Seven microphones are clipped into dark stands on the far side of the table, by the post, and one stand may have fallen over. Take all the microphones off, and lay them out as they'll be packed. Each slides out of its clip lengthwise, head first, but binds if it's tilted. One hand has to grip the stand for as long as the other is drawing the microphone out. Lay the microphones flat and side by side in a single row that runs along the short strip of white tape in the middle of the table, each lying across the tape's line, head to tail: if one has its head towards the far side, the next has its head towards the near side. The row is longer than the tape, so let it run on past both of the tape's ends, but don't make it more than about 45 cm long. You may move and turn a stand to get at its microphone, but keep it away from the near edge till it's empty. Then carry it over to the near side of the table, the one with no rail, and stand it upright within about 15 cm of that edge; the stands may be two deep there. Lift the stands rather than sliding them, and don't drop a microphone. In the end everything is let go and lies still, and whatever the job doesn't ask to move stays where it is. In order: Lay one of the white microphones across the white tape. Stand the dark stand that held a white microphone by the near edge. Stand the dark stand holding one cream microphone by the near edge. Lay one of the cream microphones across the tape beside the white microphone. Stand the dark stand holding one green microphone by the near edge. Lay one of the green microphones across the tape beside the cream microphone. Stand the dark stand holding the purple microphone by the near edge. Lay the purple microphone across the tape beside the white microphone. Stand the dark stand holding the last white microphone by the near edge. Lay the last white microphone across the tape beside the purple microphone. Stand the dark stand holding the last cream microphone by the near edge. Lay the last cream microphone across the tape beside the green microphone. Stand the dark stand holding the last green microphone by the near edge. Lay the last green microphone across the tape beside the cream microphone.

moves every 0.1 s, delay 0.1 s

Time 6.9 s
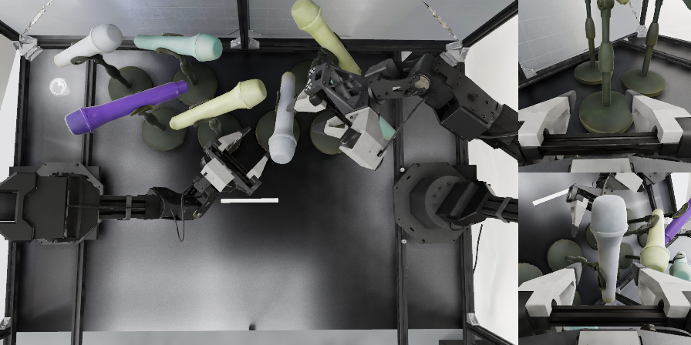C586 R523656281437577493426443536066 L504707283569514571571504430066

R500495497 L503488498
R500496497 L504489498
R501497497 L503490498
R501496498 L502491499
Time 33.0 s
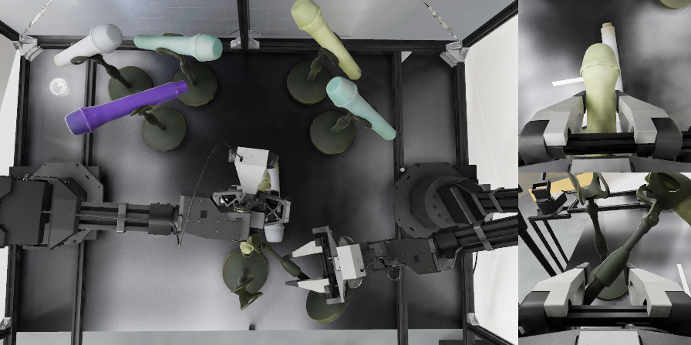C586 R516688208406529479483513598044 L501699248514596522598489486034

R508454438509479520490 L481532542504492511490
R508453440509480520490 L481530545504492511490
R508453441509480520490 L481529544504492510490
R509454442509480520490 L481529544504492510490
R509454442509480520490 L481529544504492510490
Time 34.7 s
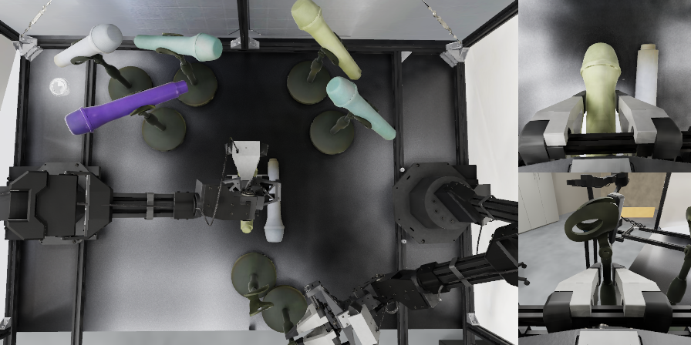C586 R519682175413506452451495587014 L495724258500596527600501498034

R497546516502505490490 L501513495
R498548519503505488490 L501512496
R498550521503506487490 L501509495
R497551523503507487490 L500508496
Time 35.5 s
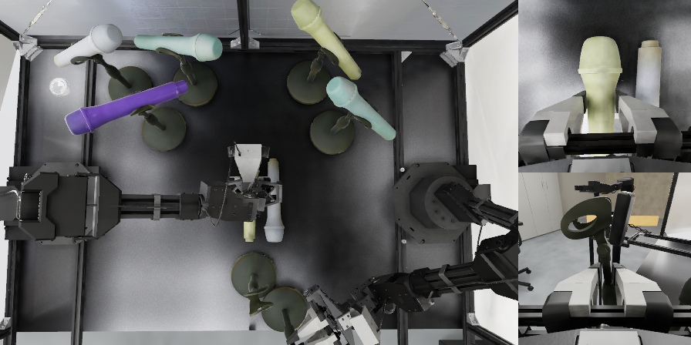C586 R520684172414501449449495586015 L497729257501596527600500498034

R495558529505508484490 L499505496
R496559528506507483490 L499505497
R496558528506507483490 L499505497
R496558528507508483490 L498505497
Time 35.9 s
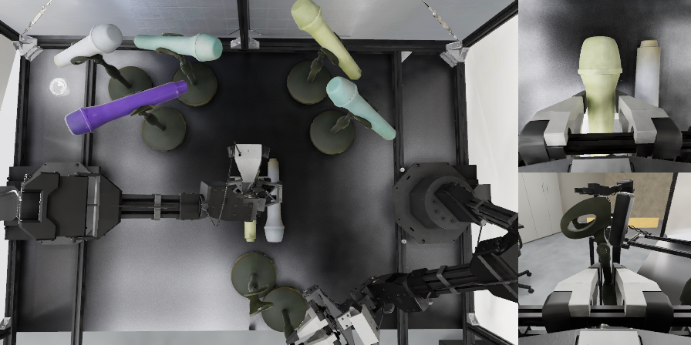C586 R520684172414499449449496586015 L497729257501596527600499498034

R496558528507508483490 L498505496
R496557528507507483490 L498505497
R496558529507507483490 L498505496
R496558529507507483490 L497505497
R496557529507508483490 L498505496
R496558529507508483490 L498505497
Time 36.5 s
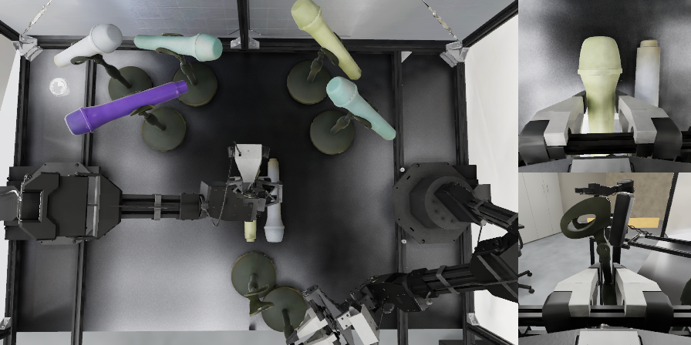C586 R520684172414499449449497586015 L497729257501596527600499498034

R496536522503508490490 L498505496
R496516517499508496490 L498505496
R499507519499508497490 L498505497
R503501521499506498490 L498504496
R506500522501505498490 L497505497
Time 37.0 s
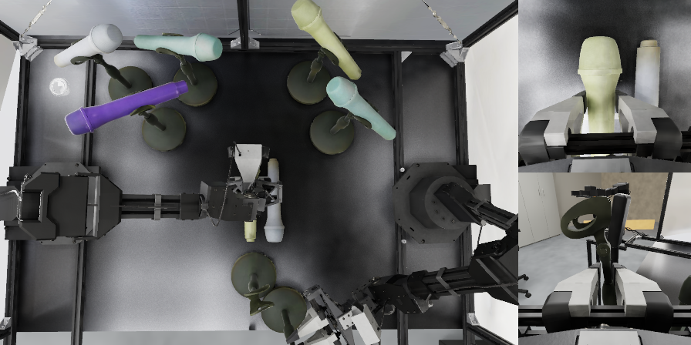C586 R520684173412497452452497588015 L497729257501596527600499498034

R508499520501504498490 L498505497
R508499518500503498488 L498504496
R508500516499503499488 L498505496
R506507514499502499488 L498504496
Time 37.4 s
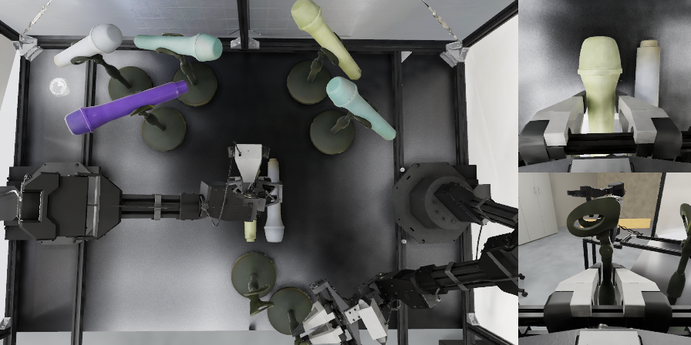C586 R523683177411498454454497589013 L497729257501596527600499498034

R504510511 L498504496
R502511510 L498505496
R499514507500502497490 L498504496
R497516505499502497490 L498505496
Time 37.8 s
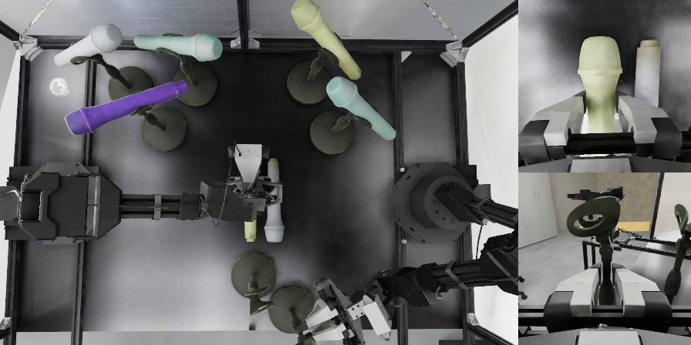C586 R524683178411496454454497589013 L497729257501596527600499498034

R497516506499502498490 L498505496
R497515506 L497504497
R497512507500502498490 L498504496
R497513507500503497490 L497505496
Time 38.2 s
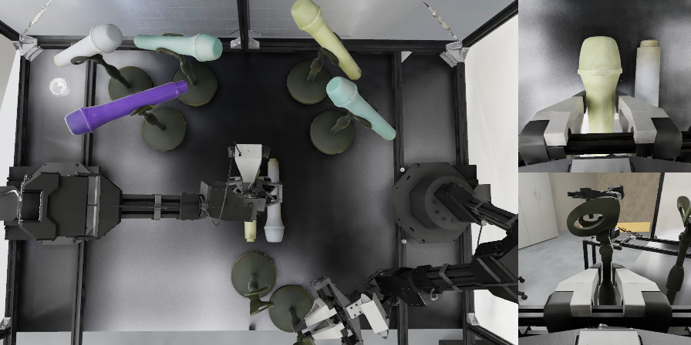C586 R524685177411495454454497589013 L497729257501596527600499498034

R498515507501503496490 L497505497
R498514507501502496490 L498505496
R498514507501502496490 L497505496
R498514508501502495490 L498505496
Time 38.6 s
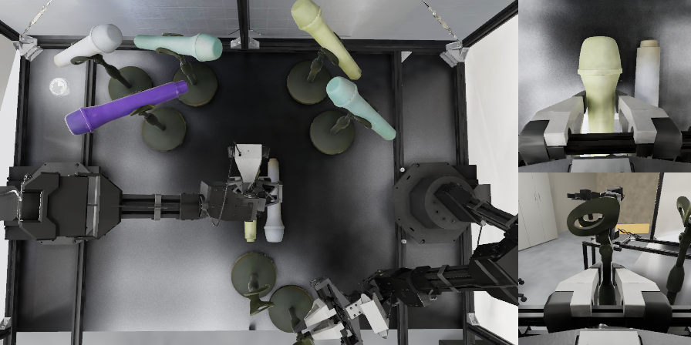C586 R524685177411494454454497589013 L497729257501596527600499498034

R498515508501502495490 L498505496
R498515508501502495490 L498504496
R498514508501502495490 L497504496
R499513507502502496490 L498505496
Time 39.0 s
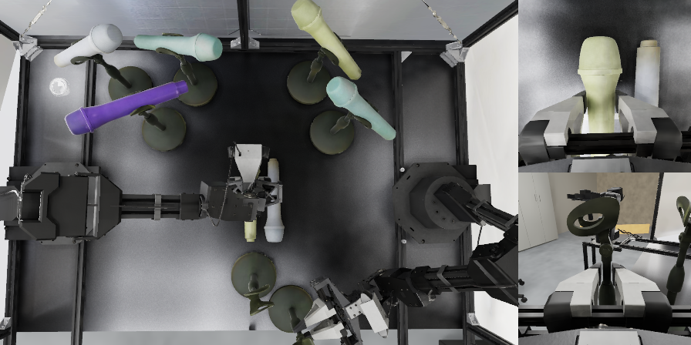C586 R524685177411494454454498589013 L497729257501596527600499498034

R499512506502501496490 L498504496
R500512505502501496490 L497505497
R499513506502502496490 L497505496
R499513506502502496490 L497505496
R499513507502502496490 L498504496
R499513506502501496490 L498505496
R500512506502501496490 L498504496
R500512506502501496490 L498504496
R499513506502502496490 L497505497
R500512505502501496490 L498504497
R500512506502501496490 L498504496
R500512506502501496535 L498505496500500501516
R500513506502501496535 L498505496500500501516
R499510506502502497526 L497505495499500501514
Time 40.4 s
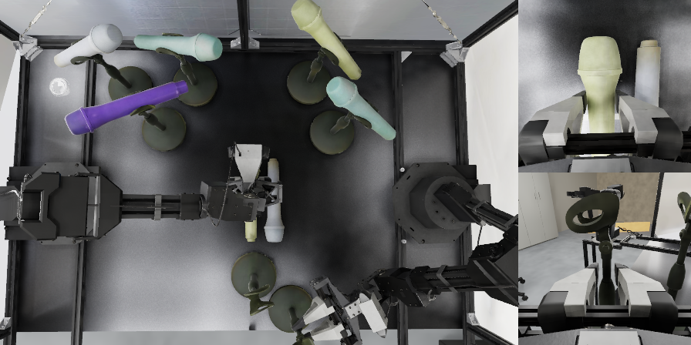C586 R524687177411496454454498589030 L497730257501596527600500498041

R499504506500502499507 L500499496
R499501504 L500498497
R500500502 L501497497
L501498497
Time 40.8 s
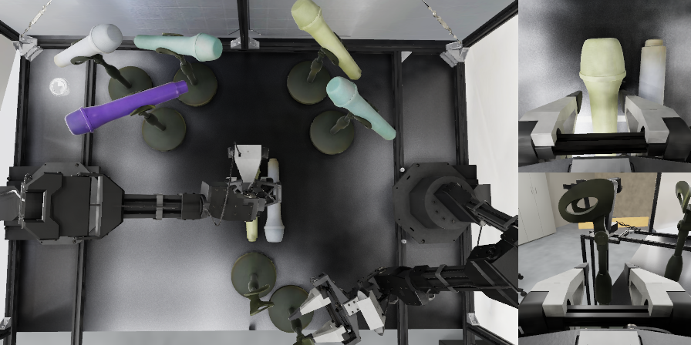C586 R524689179411498455455498589046 L496731257500596526600500498049

R504500503 L502486497
R508500505 L505473497500500498500
R509501505 L506460497
R508498502 L507451497500501497500
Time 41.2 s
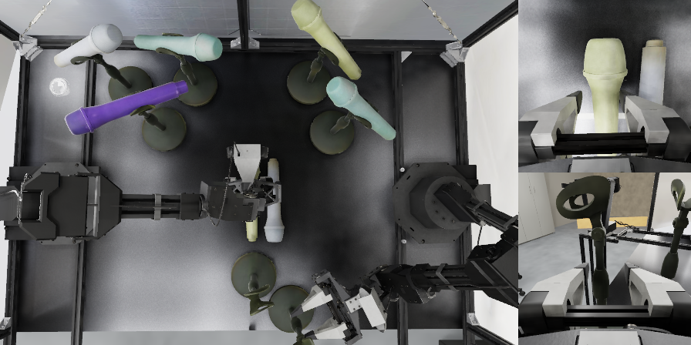C586 R525690180410499456456498590046 L496728257499597526600501499049

R506496500 L505462497
R508494500 L499468500496501497517
R512493501 L494469501493502496517
R516493502 L495473503491503492509
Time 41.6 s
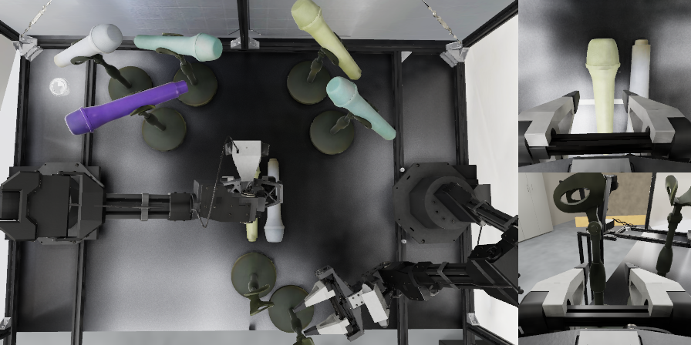C586 R527691182410499457457498590046 L496716256501597524600500498060

R517493503499499501500 L498479507489503489500
R518494504 L501486505489504487500
R519494504 L504488505489504485500
R519494505 L505490503490505483500
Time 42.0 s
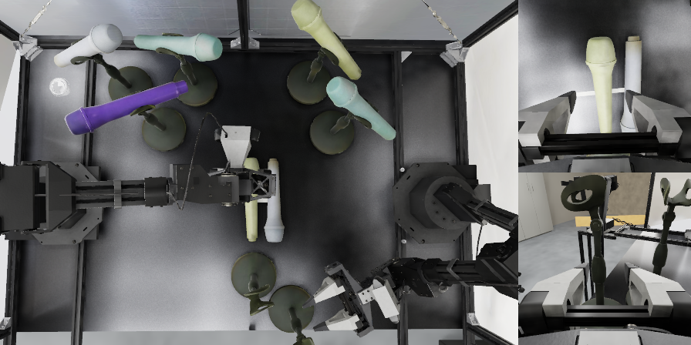C586 R532690184410499457457497590046 L495709257513598511599487494065

R519494506 L505490504491504482500
R517494508500500500500 L506490505493503481500
R516493510 L507489507494502481500
R512491513502501499500 L509488509496501480500
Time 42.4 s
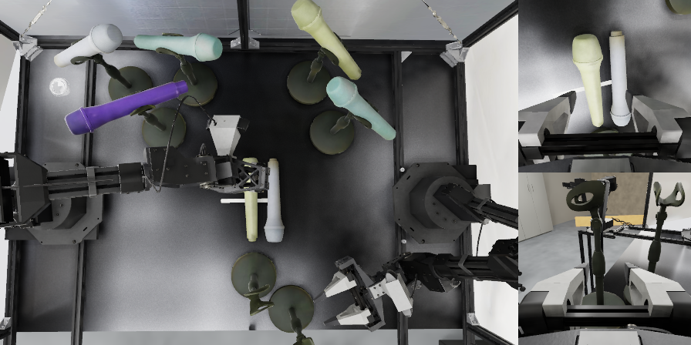C586 R537689188410499457457498590046 L496706258534594500594466490065

R507490516503503498500 L509487510497500480500
R501486516504503498519 L511486511500500479500
R495482515505503498519 L512487513501499479500
R490477513505503499511 L514493515504497480500
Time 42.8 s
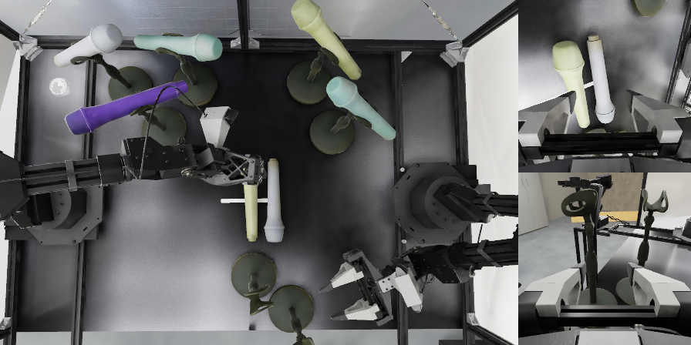C586 R539685193408503460460495591058 L499702261555583496583445489065

R488475512505503500500 L514498518506495482500
R488474509505502500500 L514502518509494484500
R488474508506502500500 L512503520511492486500
R488476509506501499500 L509506522513491489500
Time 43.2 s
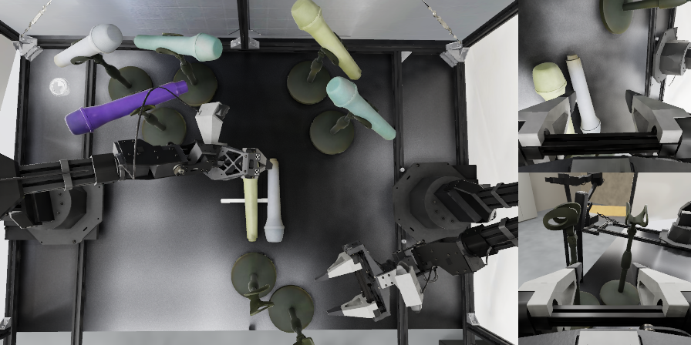C586 R536678198407508464463489592064 L503700267572569506570429488065

R489477511506501499500 L506508521515492492500
R489478513506502498500 L504507518515493494500
R492482506504501500500 L501506514511493498500
R492482505504500499500 L497509516510491499500
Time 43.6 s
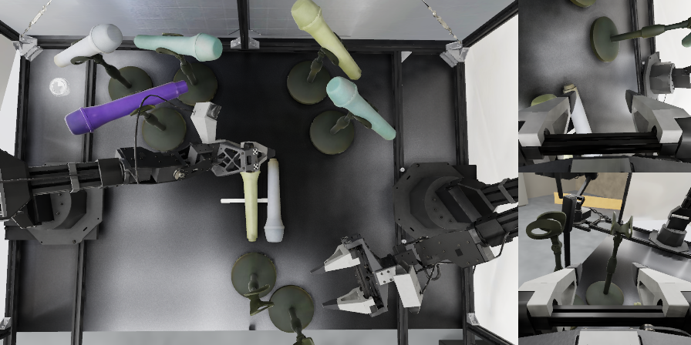C586 R533673202407513467465482592064 L505701275578559524563425480065

R491481507505500498500 L494509521511489500500
R489478511505501498500 L492509525515488501500
R486476512506500497500 L488508528517487503500
R484477511508500496500 L484508529518486504500
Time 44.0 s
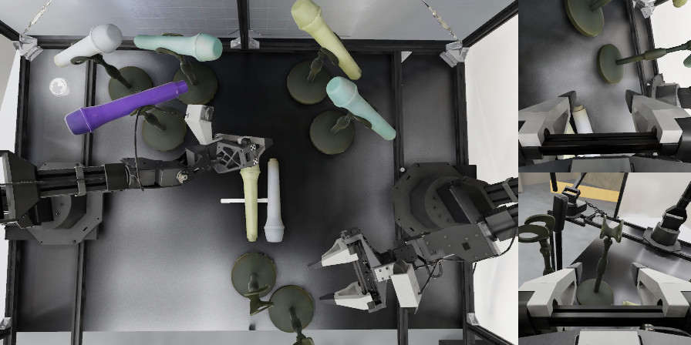C586 R530669206407520469465477591064 L504703283574553542565427477065

R482481511510499495500 L485503529518486504500
R480483510509499494500 L487499529519485504500
R479483510510498494500 L487497528518485506500
R479483509511498494500 L487494527517485506500
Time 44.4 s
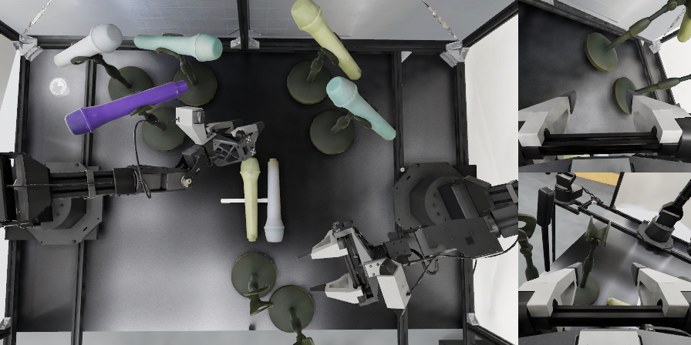C586 R524665211409531471462470588064 L498703293562544565572436475065

R479481509511497495500 L485496525517485507500
R479482510511497495500 L481499523516485508500
R479483509511496495500 L479501520515485510500
R479483508510495495500 L478500518515485511500
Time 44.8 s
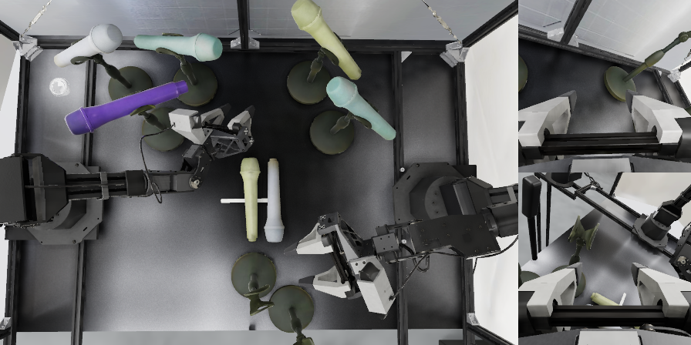C586 R518661215413542474457461581064 L492703303545535582582447478065

R478484508509495495500 L477500516515484512500
R478485507508495495500 L477501514514484513500
R477487507508494495500 L477500511513485514500
R477487506508493495500 L476501509513485514500
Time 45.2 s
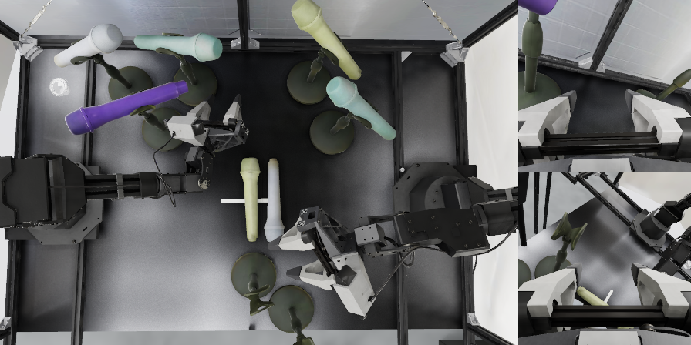C586 R511658218418552474449454573064 L483703309523525594592463487065

R476489506507492494500 L476500506512484515500
R476490506507492494500 L477500504512485515500
R484491503504495497500 L485501501508490510500
R485491502503495498500 L486499500507490510500
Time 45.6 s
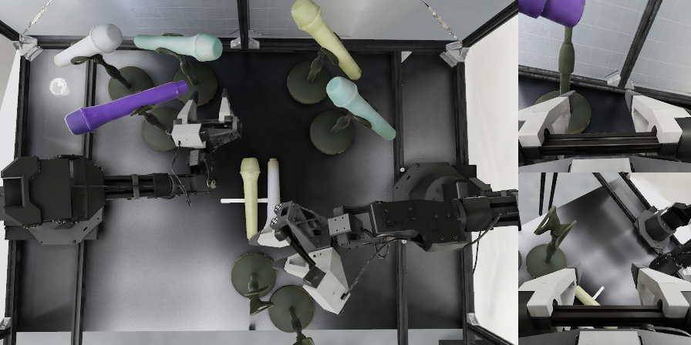C586 R505657221425561473439453563064 L474704313502514599598480501065

R483492500504494497500 L486499499506490511500
R483493501503494497500 L486500499506490510500
R486493500503495498500 L489501497505493509500
R489494501502496499500 L491501497505494508500
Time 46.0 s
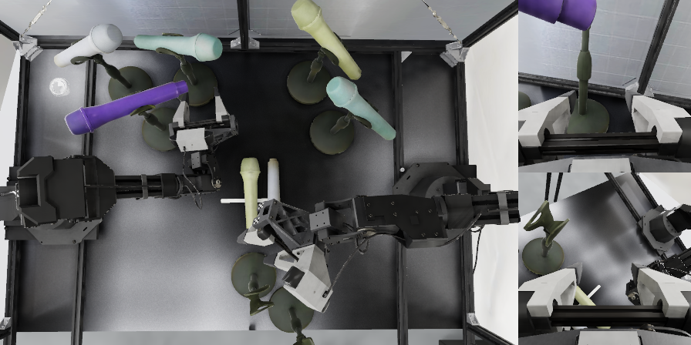C586 R500658222431566472432453557064 L469704313490507599599490511065

R490494499501496499500 L492500497504495507500
R491495499501496499500 L493501497504495507500
R491495499501496499500 L493501497503495507500
R492494499501497499500 L494501497503496507500
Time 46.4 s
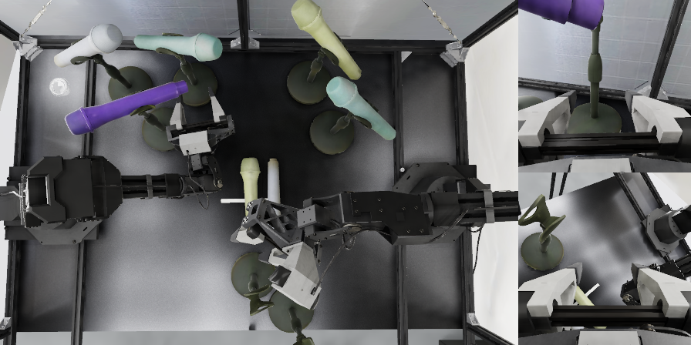C586 R498660223435570471428454552064 L465704313483502598598497517065

R493492498 L496500498502497504500
R495491498 L499501498502499502500
R497490498
R497490498 L501500498
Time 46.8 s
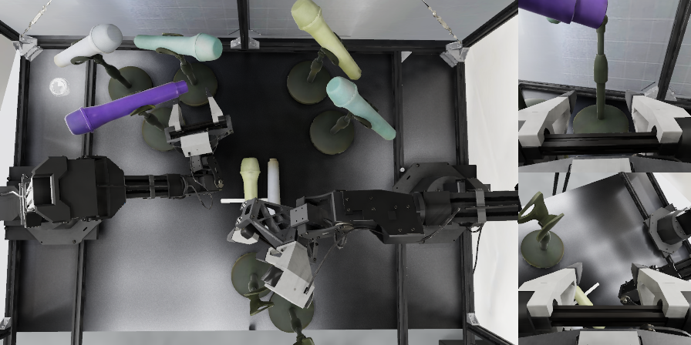C586 R496660223437571470426455551064 L464704313480499598598500520065

R497490497
R497490498
R498493498
R499496499
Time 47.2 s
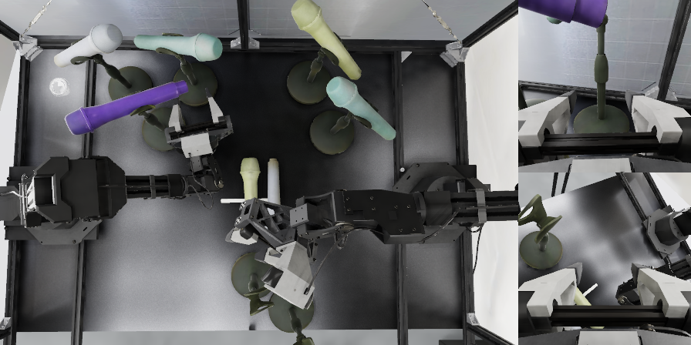C586 R496659223436571470427455551064 L464704312480499598598501520065

R500497499
R500498499
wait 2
L495502512499500501500
L490502524499500502500
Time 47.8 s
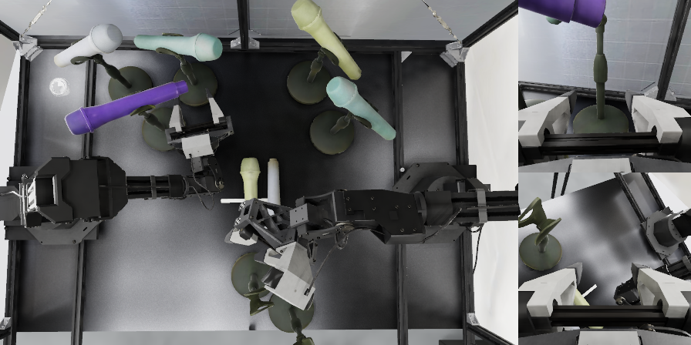C586 R496658223436570470427454550064 L464704312480498598598501520065

L488502532
L488500534
L492498529500499500483
L495498525500500499483
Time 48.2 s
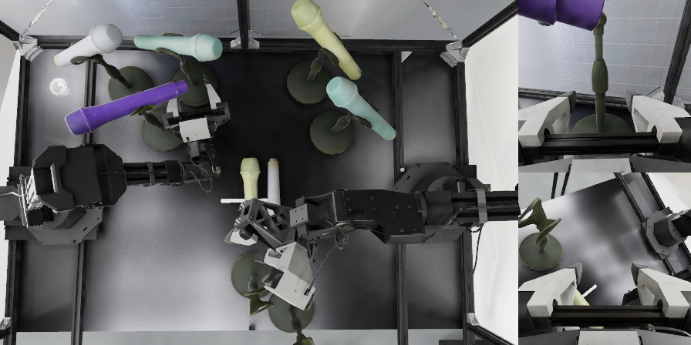C586 R496658223436570470427454551064 L462704322480498598598502520061

L497498519500500499490
L498497514
L497498511
L497498509
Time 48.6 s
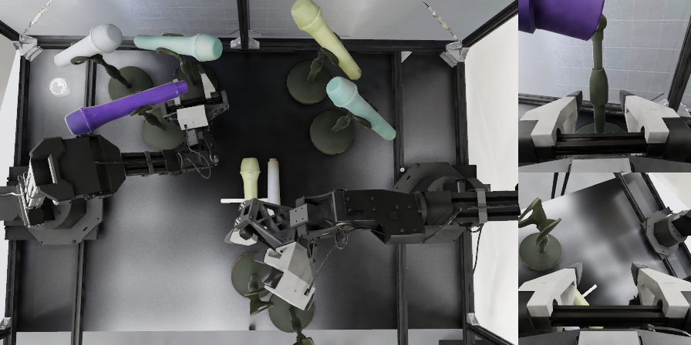C586 R496658223436570470427454550064 L461704327481498598598502519049

L497499506500500500460
L498499504500500499460
L497499503500499499466
L497499502500499500477
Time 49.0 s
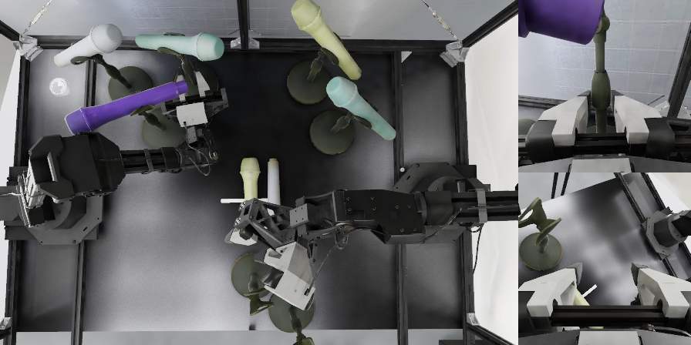C586 R496658223436570470427454550064 L461704329481498598598502519024

L497499503500499500477
L498499502500499499477
R504502503 L495490501
R510505507500500498500 L494481499499499500490
R515502514 L503473493499504501490
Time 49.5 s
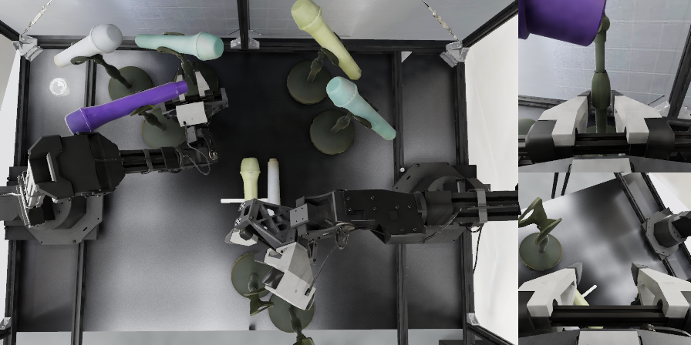C586 R496658223436570470426454550064 L460703329480499598598502520024

R518500519 L516469485500510502490
R521496524500503499500 L527478477501516501490
R523497525501503499500 L535486471501519499490
R523498525 L536493468501521498490
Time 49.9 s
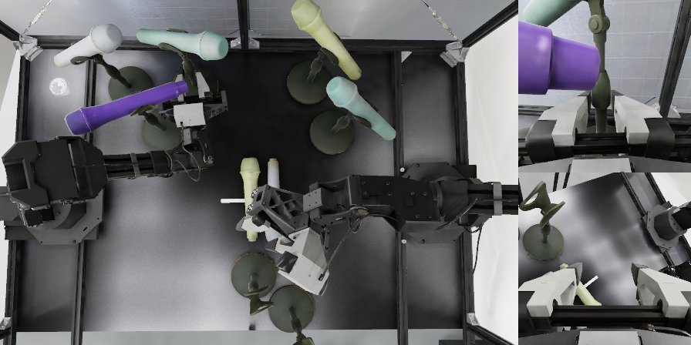C586 R502657229436571471427455551064 L464698325490500600599505510024

R523500526501502498500 L533495468501521498490
R522499527501503498500 L530493466501522498490
R521498528502503499500 L526491464501523498490
R513494530502502500500 L519484460501523498490
